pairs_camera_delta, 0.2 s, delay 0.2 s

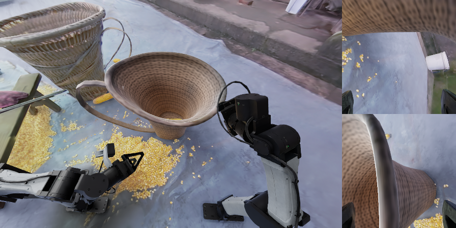R 216 -5 554, 0 -30 95, 49 83 26, 81. L -133 170 546, 61 -35 71, 51 -50 -70, 80. Camera 900, 2 -63 -77

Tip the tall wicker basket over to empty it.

R: position x=-13 y=+7 z=-7 rotation rx=+0.3 ry=-2.0 rz=-0.5 grip=-1 | L: position x=+0 y=+0 z=+0 grip=+1
